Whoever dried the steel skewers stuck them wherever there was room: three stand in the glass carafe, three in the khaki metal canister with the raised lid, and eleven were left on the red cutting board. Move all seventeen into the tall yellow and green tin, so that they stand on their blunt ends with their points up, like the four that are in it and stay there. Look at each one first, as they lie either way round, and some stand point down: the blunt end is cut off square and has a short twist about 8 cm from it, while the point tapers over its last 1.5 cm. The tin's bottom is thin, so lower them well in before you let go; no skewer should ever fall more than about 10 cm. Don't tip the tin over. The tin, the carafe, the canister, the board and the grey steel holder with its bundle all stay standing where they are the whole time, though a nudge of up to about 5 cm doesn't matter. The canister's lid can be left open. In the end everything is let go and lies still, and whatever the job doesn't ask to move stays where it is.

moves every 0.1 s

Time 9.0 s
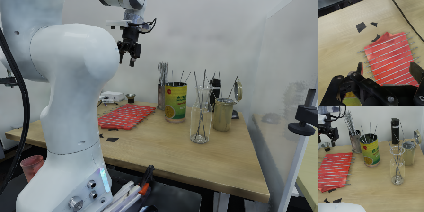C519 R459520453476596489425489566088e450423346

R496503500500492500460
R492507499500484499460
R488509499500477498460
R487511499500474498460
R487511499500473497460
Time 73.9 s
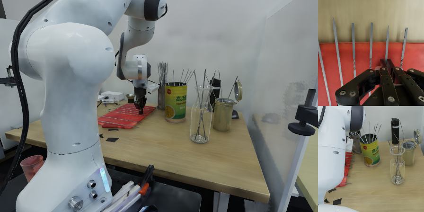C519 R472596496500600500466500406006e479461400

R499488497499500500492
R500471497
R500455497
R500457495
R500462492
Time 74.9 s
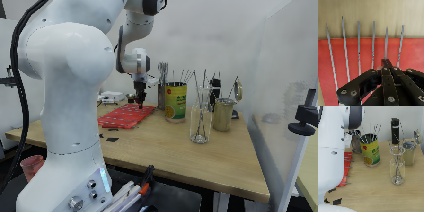C519 R472587497500600500465500406003e479457397

R500488491
R500493493
R499498496
R499501498
R499503501
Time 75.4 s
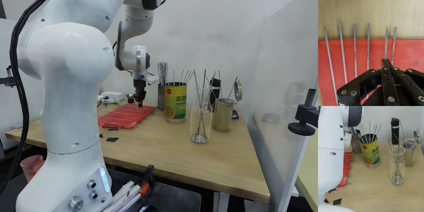C519 R472584495500600499466499406003e478454395

R500502503
R501502504
R501501504
R501501504
R501501504
R500501504
R500501504
R505478500502497494498
R510454497502493488498
R514432492502490481498
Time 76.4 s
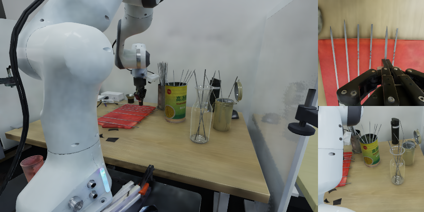C519 R473579496504600501468502405003e477452393

R516417484501489477498
R515412478501488475498
R516412474501489474498
R519415473501489474498
R522417473500489474498
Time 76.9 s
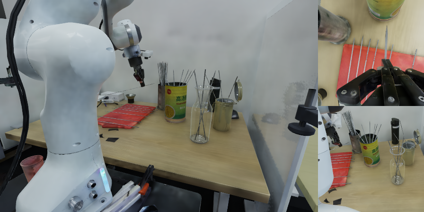C519 R478548494530595506484511402003e465437381

R525419474500488473498
R528420476501488473498
R531421479501488473498
R534422480501488472498
R538425482501488472498
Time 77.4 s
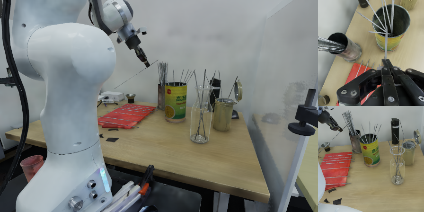C519 R488519490556582514504515401003e456428366

R541427484502487472497
R545430486502488473498
R548432488502488474498
R553436492502488475497
R556440496502487476498
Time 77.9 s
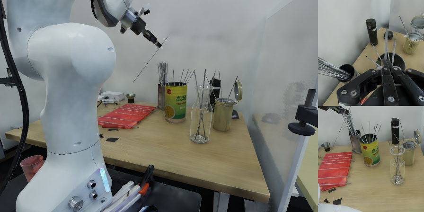C519 R505493488576560526523512403003e451425355

R561446499502487476497
R564451501502487476498
R558461502502488479498
R551471503501490482498
R544476503501491484498
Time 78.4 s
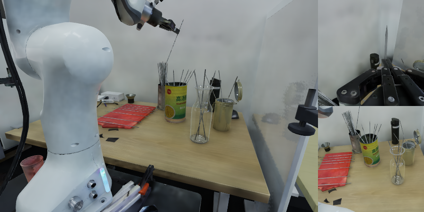C519 R529476488585537537539504408003e452424352

R530484503502493489498
R524503504503494491497
R521521504503494491498
R516527504503495493498
R508538502502496496497
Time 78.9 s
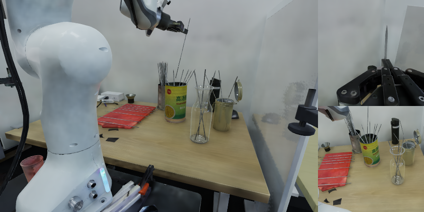C519 R538479488587526543544499410003e455424353

R500542501502497499498
R494545499502498500497
R493536499
R491536499503499499498
R490537499503499498497
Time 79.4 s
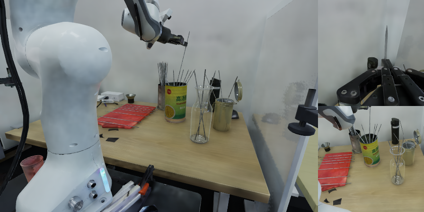C519 R538494487586527544546498411003e458425357

R488542498503500498498
R490535499503500499497
R490536499503500499498
R490536499503500498498
R490539499504500498498
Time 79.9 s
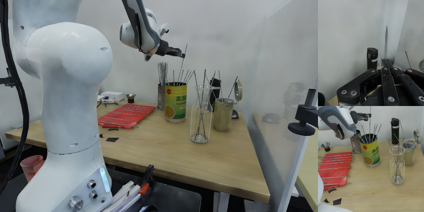C519 R535509486586527544546498411003e460427361

R490534500504499498497
R490531501503499498498
R492525501503499498497
R492521502504499498497
R493518502504499498498
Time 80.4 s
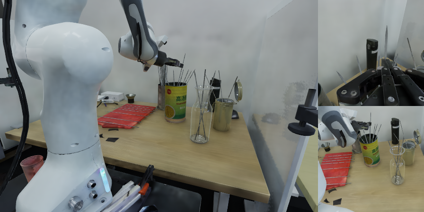C519 R533521484586527543546498411003e463429366

R493514502504499498497
R493511503503499498497
R493509503503499499498
R494507503504499499498
R494507503504499498498
